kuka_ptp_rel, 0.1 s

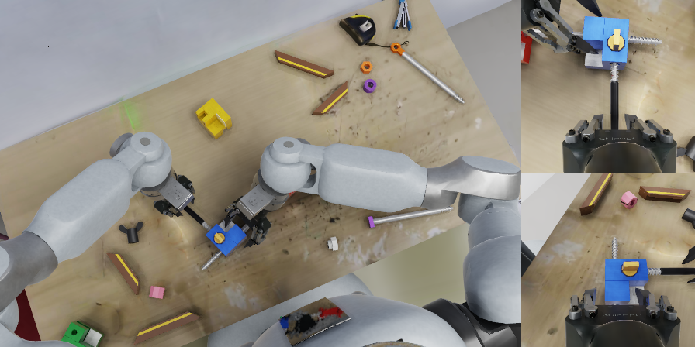R joints -42 62 -33 95 -18 -26 -65, 279 41 42, -17 47 -87, 94 33 0, 61. L joints -3 -57 82 -82 8 -11 59, 388 120 28, -18 -8 -98, -41 91 0, 34. Camera 145 41 1239, 20 -9 -98, -42 -91 0

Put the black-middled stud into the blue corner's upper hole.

R: GRIP(58.0)
L: GRIP(29.9)
